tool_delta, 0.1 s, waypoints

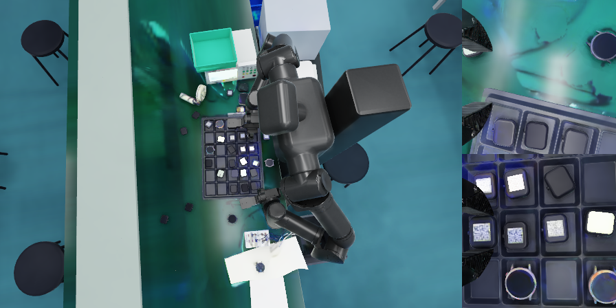R 114 1428 473, -1 100 2, -1 -2 100, 44. L 174 1411 104, 0 100 -1, -26 1 97, 66. Camera 1483, 1 97 24, 100 -1 0

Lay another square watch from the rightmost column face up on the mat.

R419442499502499497493 L500500500499500499501
